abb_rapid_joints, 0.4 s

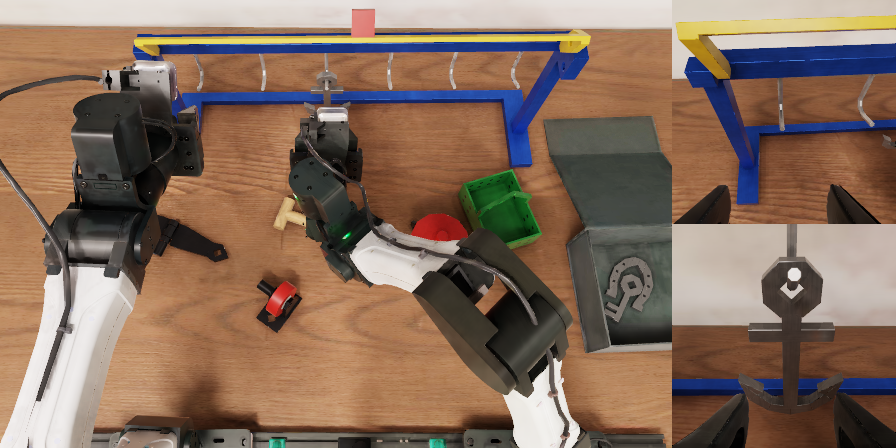R joints 45 123 68 40 42 11, 472 45 148, 98 1 -20, 1 -100 0, 42. L joints -4 72 62 -19 0 -1, 404 232 291, 86 -4 -51, -4 -100 1, 45. Camera 42 35 898, 34 -1 -94, 0 -100 0
T_ROB_R: MoveAbsJ [45.0,122.8,67.9,39.9,41.9,11.3], vmax, fine, tool0;
T_ROB_R: g_MoveTo 42.2;
T_ROB_L: MoveAbsJ [-4.0,72.3,62.0,-19.3,-0.2,-0.5], vmax, fine, tool0;
T_ROB_L: g_MoveTo 45.5;

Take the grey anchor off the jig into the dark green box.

T_ROB_R: MoveAbsJ [41.6,128.6,75.9,38.5,38.6,10.4], vmax, fine, tool0;
T_ROB_R: g_MoveTo 41.7;
T_ROB_L: g_MoveTo 46.0;
